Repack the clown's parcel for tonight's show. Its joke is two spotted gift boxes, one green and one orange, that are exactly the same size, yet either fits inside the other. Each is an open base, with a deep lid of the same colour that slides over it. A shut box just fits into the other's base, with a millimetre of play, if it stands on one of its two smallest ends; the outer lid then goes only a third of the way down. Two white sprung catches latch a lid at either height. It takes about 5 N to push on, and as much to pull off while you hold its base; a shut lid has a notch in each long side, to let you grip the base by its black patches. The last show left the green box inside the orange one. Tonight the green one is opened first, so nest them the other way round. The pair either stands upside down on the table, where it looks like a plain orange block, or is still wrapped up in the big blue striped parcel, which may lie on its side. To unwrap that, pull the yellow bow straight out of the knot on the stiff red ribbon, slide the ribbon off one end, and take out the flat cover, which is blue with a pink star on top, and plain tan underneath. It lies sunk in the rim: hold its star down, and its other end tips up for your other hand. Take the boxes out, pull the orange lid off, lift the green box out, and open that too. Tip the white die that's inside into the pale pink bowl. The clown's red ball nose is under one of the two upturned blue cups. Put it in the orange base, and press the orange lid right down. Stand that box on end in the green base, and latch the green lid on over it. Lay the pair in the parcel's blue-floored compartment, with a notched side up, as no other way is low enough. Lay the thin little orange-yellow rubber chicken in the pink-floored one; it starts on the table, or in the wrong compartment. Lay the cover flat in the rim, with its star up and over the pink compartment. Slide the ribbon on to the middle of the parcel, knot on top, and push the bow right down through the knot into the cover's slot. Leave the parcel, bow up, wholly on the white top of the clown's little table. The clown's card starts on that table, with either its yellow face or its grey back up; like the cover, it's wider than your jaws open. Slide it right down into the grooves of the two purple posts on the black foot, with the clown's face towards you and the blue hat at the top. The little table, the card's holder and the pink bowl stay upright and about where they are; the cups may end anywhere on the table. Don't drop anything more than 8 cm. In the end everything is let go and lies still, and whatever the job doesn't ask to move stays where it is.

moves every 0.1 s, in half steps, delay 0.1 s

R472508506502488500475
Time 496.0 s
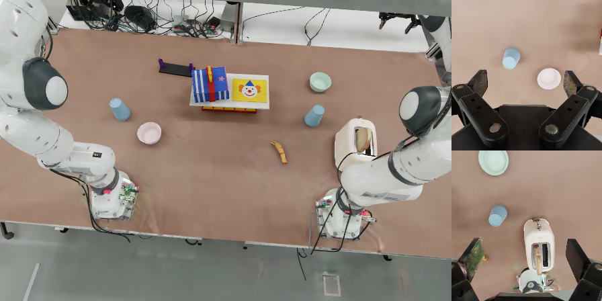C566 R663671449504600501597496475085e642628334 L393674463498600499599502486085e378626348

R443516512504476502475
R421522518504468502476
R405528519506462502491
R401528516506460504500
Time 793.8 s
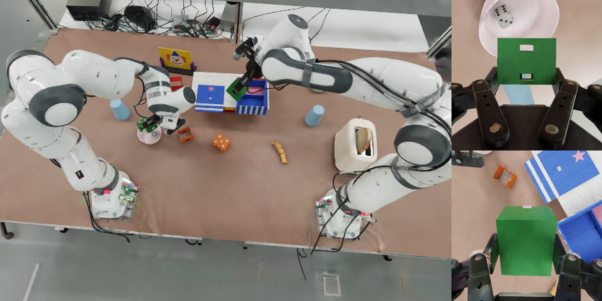C566 R518708410457590501551523583054e627626323 L413767404434575509449465422060e392628347

L543402465514522493490
L562430441519532493490
L567458431523536492490
L545484438522530494490
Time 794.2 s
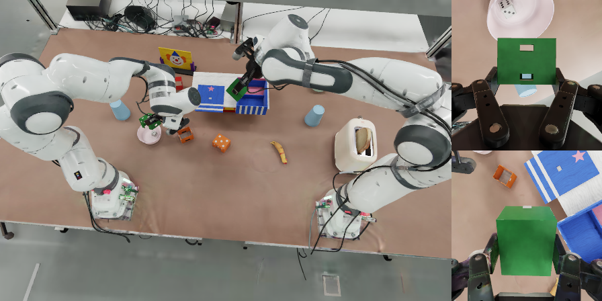C566 R518708410457590501551523583054e627626323 L421756401436574520442470424060e388626342

L540504441522530496490
L540514447522530496490
L537514455520526495490
L547522452520528495490
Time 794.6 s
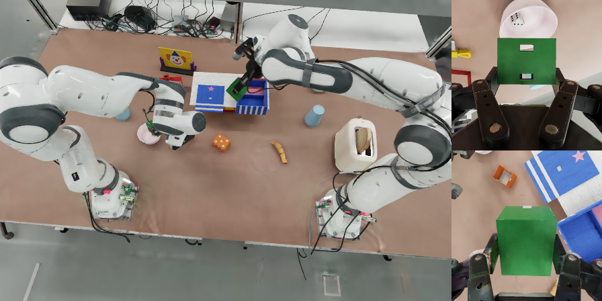C566 R518708410457590501551523583054e627626323 L429755392440571538431479431060e387626337

L554530450522530496490
L549532456518526497490
L554542450518528499490
L558548449520528500490
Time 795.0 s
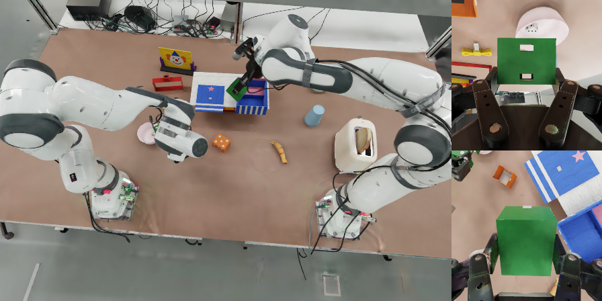C566 R518708410457590501551523583054e627626323 L437757386448566555421488440060e390626335

L553544456518526501490
L560548451518526503490
L564548449520526502490
L559542455518522505490
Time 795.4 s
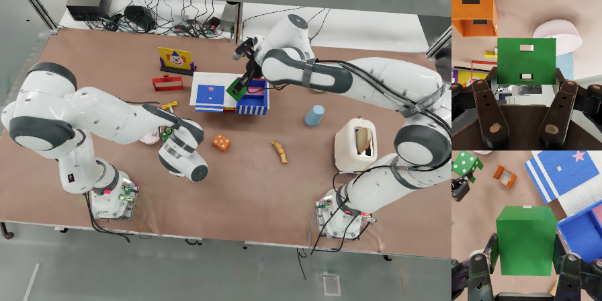C566 R518708410457590501551523583054e627626323 L445762379458559568413495451060e400628335

L560548451520524504490
L562554451521524506490
L557552454520522504490
L549564458518518505490
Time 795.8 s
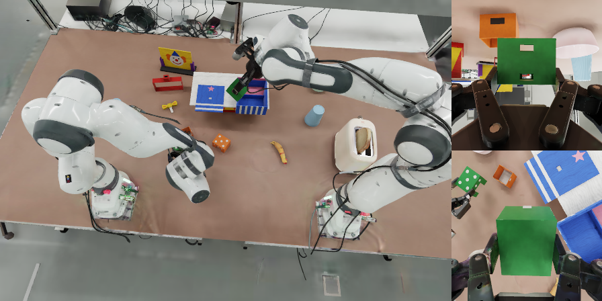C566 R518708410457590501551523583054e627626323 L455767372467550580407499463060e412634334

L539568465514514505490
L530566472510510505490
L519550483506506506490
L509544491
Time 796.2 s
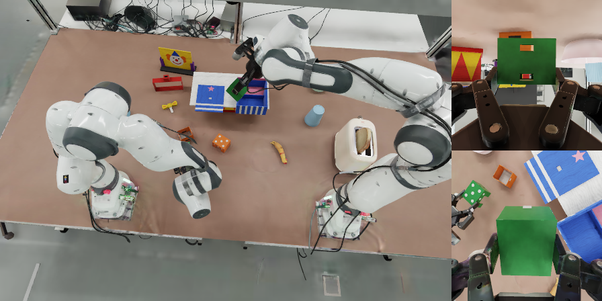C566 R518708410457590501551523583054e627626323 L461776367474543586404501471060e425641333

L504538496
L500534498
L498530500
L496528500
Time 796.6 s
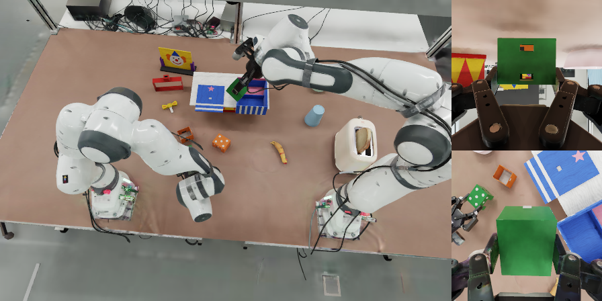C566 R518708410457590501551523583054e627626323 L462781366474542587404501472060e431646333

L496524498
L496524498
L496526498
L496528498
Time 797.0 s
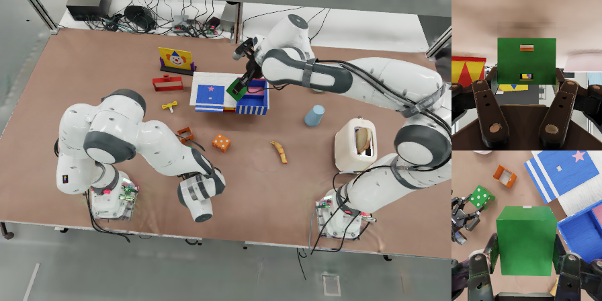C566 R518708410457590501551523583054e627626323 L462783366474541587404501471060e433648333

L494524498
L494520496
L496514496
L496510496
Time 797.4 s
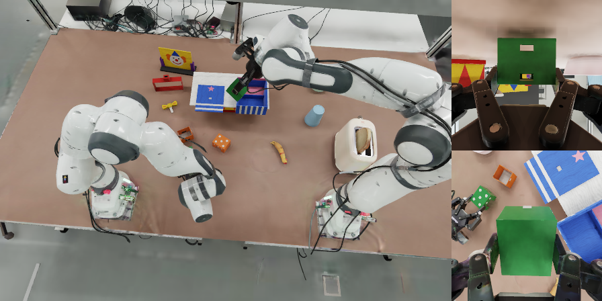C566 R518708410457590501551523583054e627626323 L462785367474541587404501471060e435650333

L496508496
L496508496
L494508496
L494508496
L494508498
L494508498
L494508498
L494508498
L494508496
L494508496
L494508496
L496506498
L496506498
L496506498
L498504498
L498504498
L498504498
L498504498
L498504498
L498504498
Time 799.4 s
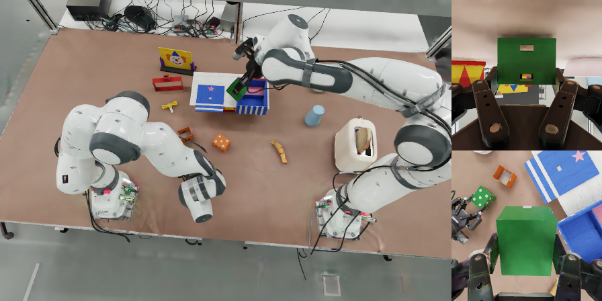C566 R518708410457590501551523583054e627626323 L462786366474541587404500471060e435650333

hold
hold
hold
hold
R504490496490512507490 L496500500498500500525
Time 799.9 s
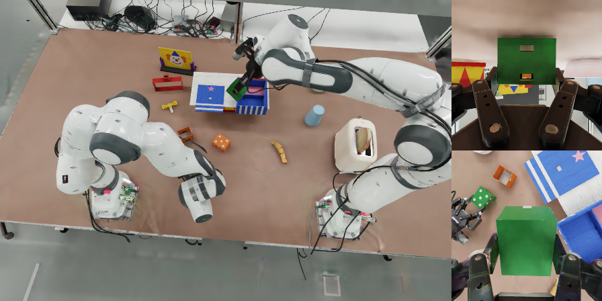C566 R518708410457590501551523583054e627626323 L462787366474542587404500471060e435650333

R510480493481522515490 L496500500498500500525
R515470489472532522490 L496498500500500500525
R521464482468538526490 L496498500500500500520
R528462476464540527490 L504484476500500500508
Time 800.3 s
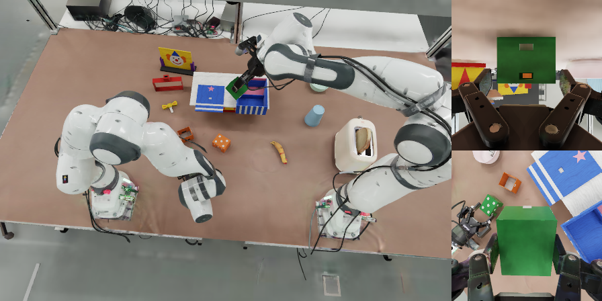C566 R518706411451587499556533576054e628626323 L462787366474542587404500471081e435650333

R532464468464540527490 L512472451
R533468465464538525490 L525450438504502496500
R531474466466534525490 L535426433507504491500
R528480470471528520490 L532422447509502489500
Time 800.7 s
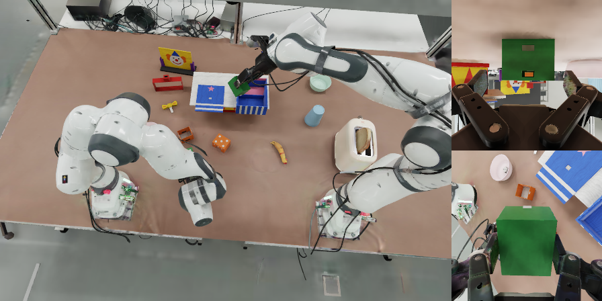C566 R520702410439579495563552557054e632626320 L465786361476542587404501473085e435650332

R526486472471524518490 L534408473511504483500
R524488472471524516490 L534400499514506477500
R524488474469524516490 L537392515518508473500
R524488474469524518490 L542388527520512470500
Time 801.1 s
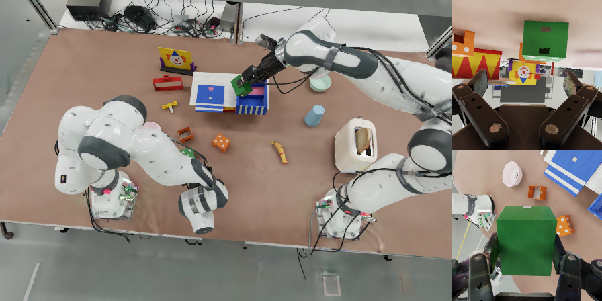C566 R523700408431572492564565542054e635625318 L471777357483539590403509477085e432647328

R524490474467524519490 L542386531522516468500
R524490472469522518490 L538392529522516468500
R524492472467522519490 L538392531522518466500
R524492472465522519490 L540394531521520464500
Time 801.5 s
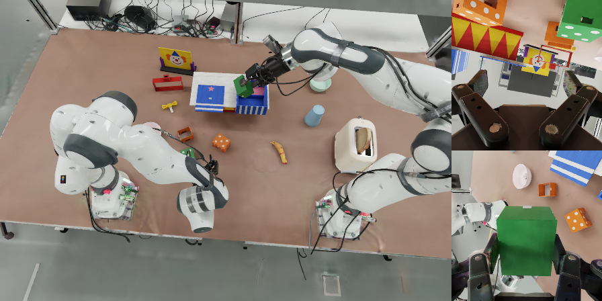C566 R524700407425565490561575525054e637625317 L480765360494533594404525485085e426642328

R522492472467520517490 L536402529520518468500
R522494474465520519490 L536402531520520466500
R522496472461522519490 L541402533519522464500
R520496474465518517490 L532414530516520467500
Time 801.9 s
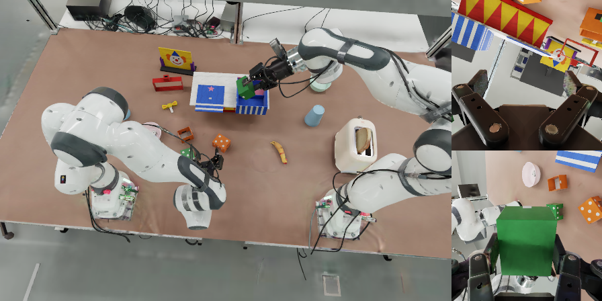C566 R526700406419557488556582507054e638625316 L488754364507525597408540497085e421639328

R522498474463518517490 L534414531515520465500
R522498474459520519490 L541412533515524463500
R520496476467516517490 L532424528514520469500
R522500476463516517490 L534424531512522467500
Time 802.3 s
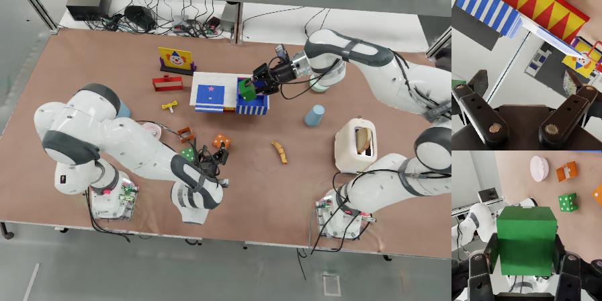C566 R528701404414548485550586488054e639625316 L496745368521516596417554510085e418636328

R522500474459516519490 L541422533511524463500
R518498477465514517490 L530434528510520469500
R520506478461514517490 L535434533508522467500
R519510481457514519490 L541432537509526465500
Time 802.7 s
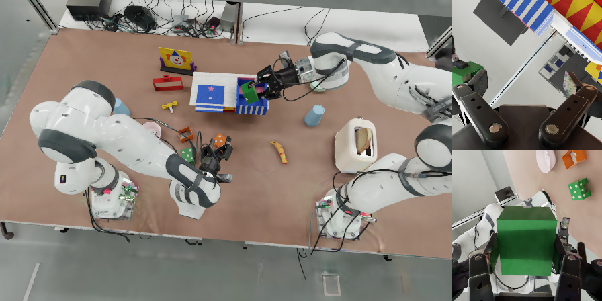C566 R531703402409539484542586470054e640625317 L504737372534506594428566522085e416635329

R521518480450514522490 L551430542509532459500
R523528482446514522490 L554432546507534457500
R521540486443512520490 L554440546505536458500
R519546491443512520490 L553446544503536460500
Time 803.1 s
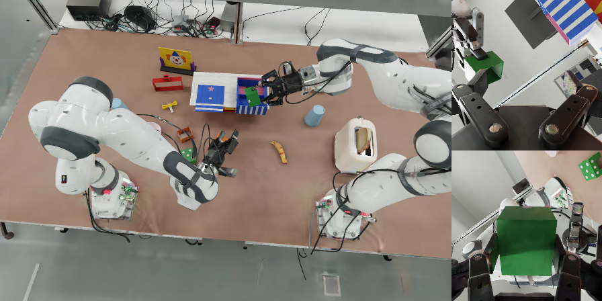C566 R534705399405525481532580449054e640625319 L514730377549494587446576536085e415635331

R512534495459508515490 L532460532502526472500
R512532499461508513490 L530470528502524474500
R510528499463506513490 L534476522500524474500
R512524499463506513490 L536480521500524474500
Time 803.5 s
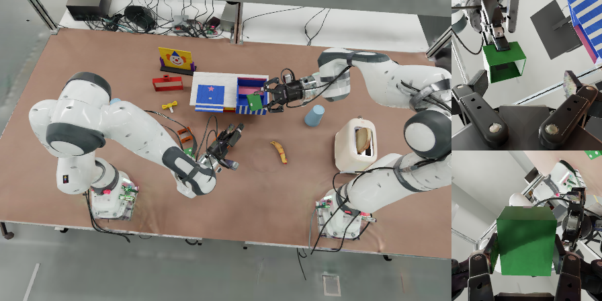C566 R536711397403515480525570433054e637626325 L522725382560484578465583544085e416635335

R510518501471506510490 L524488522501516482500
R510518503475506510490 L520492521501514484500
R508514501477506510490 L521492518503512484500
R508512501479506510490 L521490516503512484500
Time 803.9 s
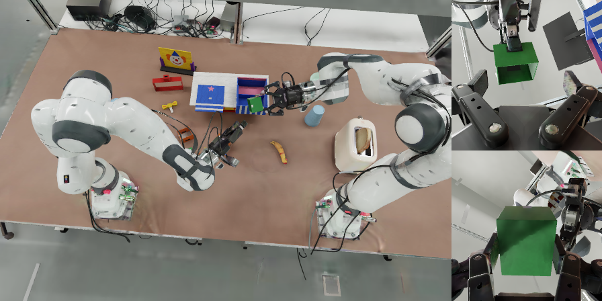C566 R537715396403508479522561424054e634627329 L526724384567480572476585546085e417636337

R510512501479506510490 L521490518503510484500
R510510501479506508490 L523492518501510484500
R510510503481506507490 L524490520501508484500
R510510503481506507490 L526490520501508486500
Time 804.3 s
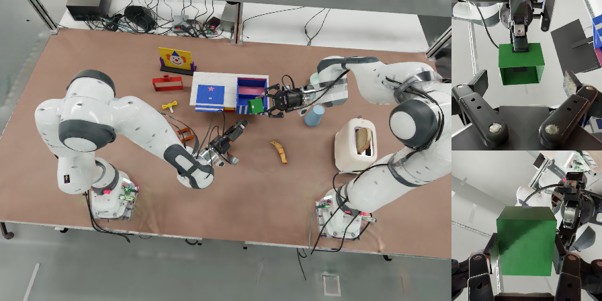C566 R538717396402504479520556419054e632627332 L528724385570476567483586548085e419637338

R508506503483506507490 L521490518501506488500
R506504504486504507490 L515492515501504490500
R506500506490504505490 L509492513501502492500
R504498506492504505490 L507490510501500492500
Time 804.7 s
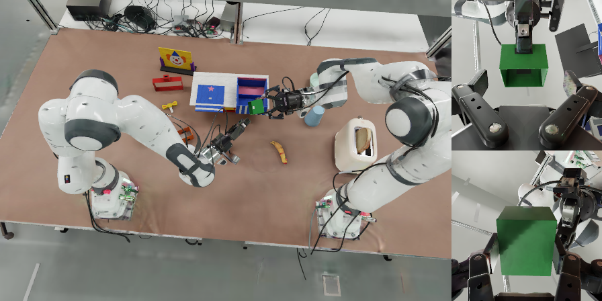C566 R538718395402501479518552417054e631628334 L530724386571473565488586549085e420638339

R505496508494506504490 L507490510500500494500
R504494506494506504490 L507490510500500494500
R504496506494506504490 L505490510500500494500
R504496506494504504490 L505492510
R504496506494504502490 L505492510
R504496506494504502490 L505492510
R504496506494504502490 L505492510
R504496506494504502490 L505492510
R504496506494504502490 L505492510
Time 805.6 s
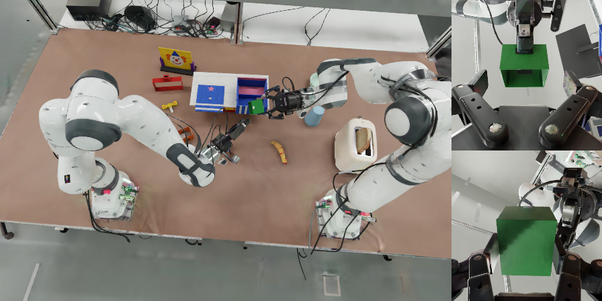C566 R538718396402501479518552416054e631628334 L530723386571473565489587549085e421638339

R504496504494504502490 L504494506
hold
hold
R498500496
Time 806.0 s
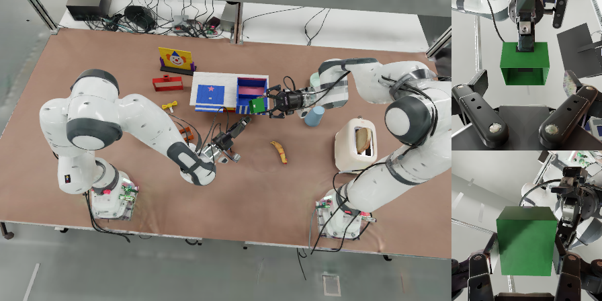C566 R539718397402500481516550415054e631628334 L531722387570472565490587549085e421639340

R498500496
R498500496
hold
hold
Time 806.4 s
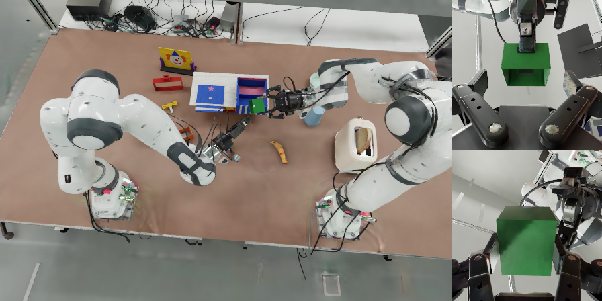C566 R539718396402499481516550415054e631628334 L531722387570471565490587549085e421639340

hold
hold
hold
hold
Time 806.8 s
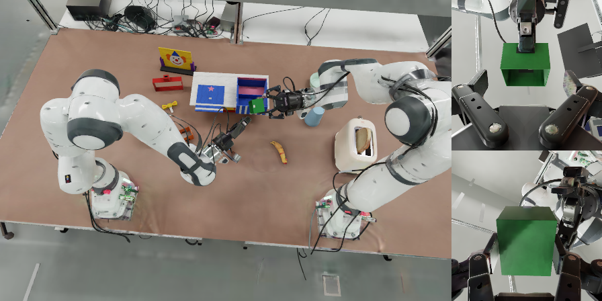C566 R539718396402499481516549415054e631628334 L531722387570471565490587549085e421639340

L509496509
L519494517
L526492524
L528494526498498500500
L528498524
L521502516
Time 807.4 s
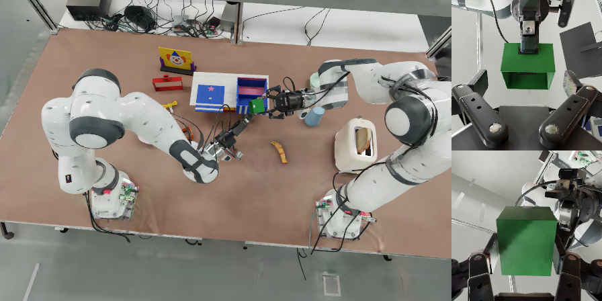C566 R539718396402499481516549414054e631628334 L534720390569470565492587549085e422639341

L519502513
L517502513
L517502515498500506500
L519500517498500506500
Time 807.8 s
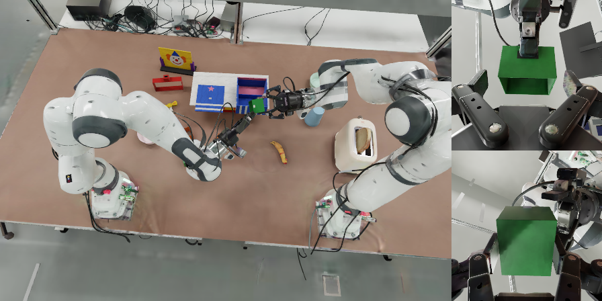C566 R539718396402499481516549414054e631628334 L536720391569470566492587548085e423640342

L517500515498498506500
L515502511
L510504505500500506500
L506506504500500506500
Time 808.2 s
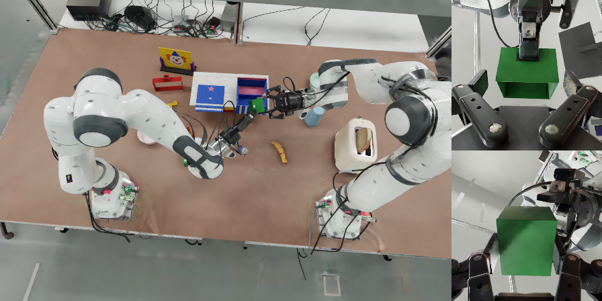C566 R539718396402499481516549414054e631628334 L538719393569470566493588547085e423640342

L504506504500500506500
L504504504500500506500
L504504504500500506500
L504504504500500506500
L504504504500500506500
L504504502500500506500
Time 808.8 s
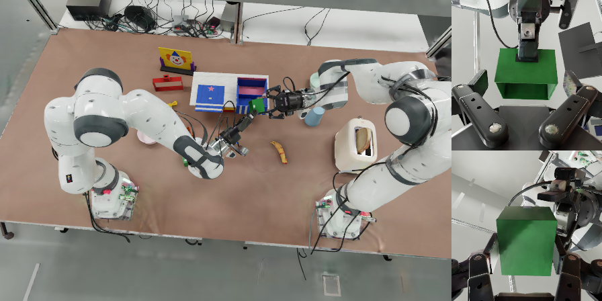C566 R539718396402499481516549414054e631628334 L538719393569471566492588547085e423640342

L504502502
hold
L504498498
L504498498
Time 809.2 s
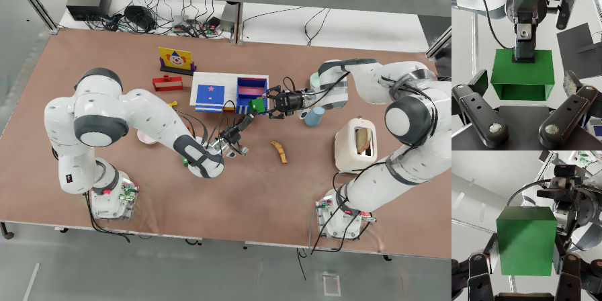C566 R539718396402499481516549414054e631628334 L538720394569472566491588547085e423640343

L502498498
L502498498
L500498496
L500498496502500502460
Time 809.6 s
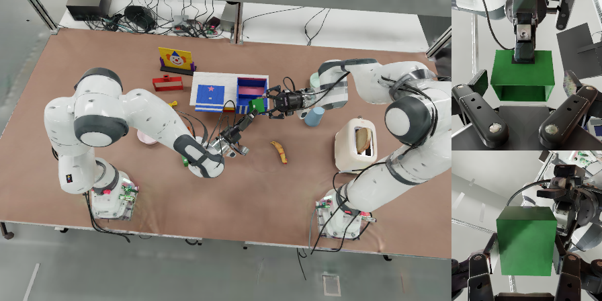C566 R539718396402499481516549414054e631628334 L538720394569472566491588547085e423640343

L500498496502500502460
L500498496502500502460
L500500498500498502460
R498496496 L498500498500498502460
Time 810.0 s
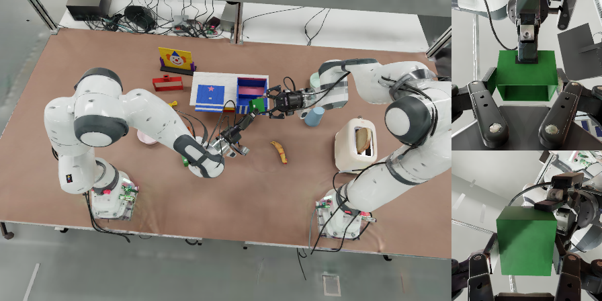C566 R539718397402499482516549414054e631628334 L539720394570471566491588547066e423640343

R498496496 L498500498500498502460
R498496496 L498500498500498502460
R498496496
R498496496
R498498496
R498498496
R498498496
R498498496
R498498496
R498498496
R498498496
R498498496
R498498496
R498498496
R498498496500500502531
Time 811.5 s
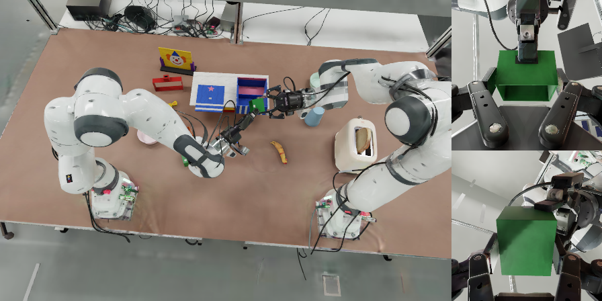C566 R539718397402499482516549414054e631628334 L539720394570471566491588547066e423640342

R498498496500500502531
R498498496500500502531
R498502500500500500524
R502508506502502498512 L498496500
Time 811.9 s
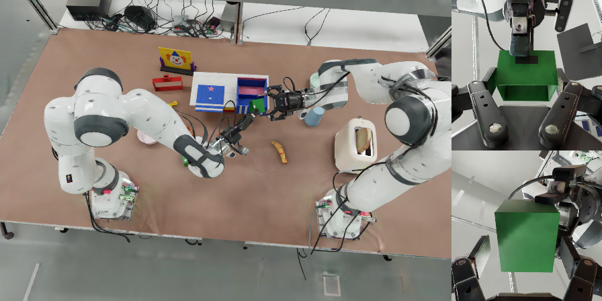C566 R538717395402497480516549415079e631628334 L539720393570472566490587548066e423640342

R503510508 L498496500
R503510508 L498496500
R503510508 L496496500
R503510508 L496496500
R503510508 L496496502
R503510508 L496496502
R503510508 L496496502
